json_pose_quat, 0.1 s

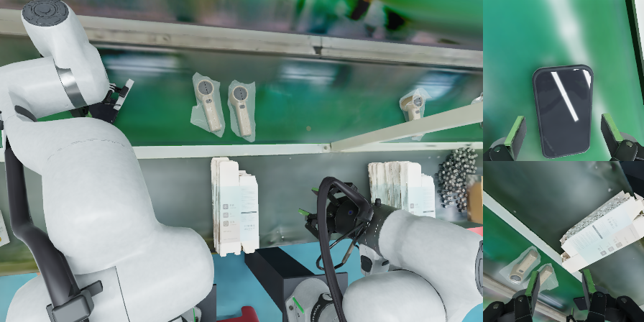R 357 -94 261, 15 21 -97, -82 58 0, 51. L 624 445 16, -20 3 -98, -93 31 20, 85. Camera 431 219 854, 4 -23 -97, 1 -97 23
{"right": {"position": [0.357, -0.094, 0.261], "rotation": [0.116, -0.457, 0.880, 0.061], "gripper": 0.051}, "left": {"position": [0.624, 0.445, 0.016], "rotation": [0.072, 0.582, -0.807, -0.072], "gripper": 0.085}}

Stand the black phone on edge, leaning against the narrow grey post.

{"right": {"position": [0.357, -0.095, 0.261], "rotation": [0.116, -0.456, 0.880, 0.061], "gripper": 0.052}, "left": {"position": [0.632, 0.458, 0.012], "rotation": [0.069, 0.578, -0.809, -0.078], "gripper": 0.086}}
